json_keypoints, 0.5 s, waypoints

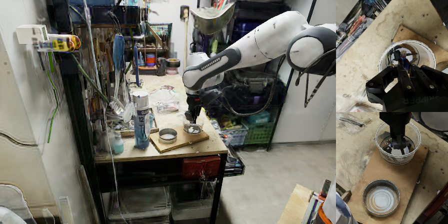R 620 -86 57, -2 1 -100, -17 99 1, 14. Camera 85 634 561, 63 -64 -44, -71 -71 1
{"arm": {"points": [623.2, -86.9, 176.6, 623.3, -102.9, 56.4, 617.7, -69.7, 56.7]}}

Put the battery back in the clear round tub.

{"arm": {"points": [619.7, -85.8, 165.7, 620.6, -95.5, 45.6, 617.1, -75.6, 45.7]}}
